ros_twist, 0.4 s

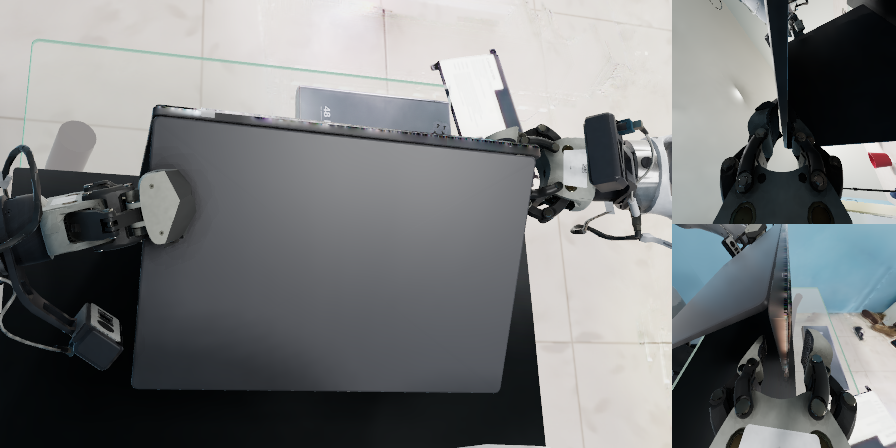R 414 -170 175, 4 97 -22, 100 -3 3, 50. L 352 149 221, 22 -97 11, 44 0 -90, 5. Camera 140 205 865, 28 -28 -92, -4 -96 28

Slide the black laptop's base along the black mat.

right_twist: {linear: {x: 0.002, y: 0.017, z: -0.002}, angular: {x: 0.00, y: -0.01, z: -0.01}}
right_gripper: {position: 0.000}
left_twist: {linear: {x: 0.000, y: 0.000, z: 0.000}, angular: {x: 0.00, y: 0.00, z: 0.00}}
left_gripper: {position: 0.000}
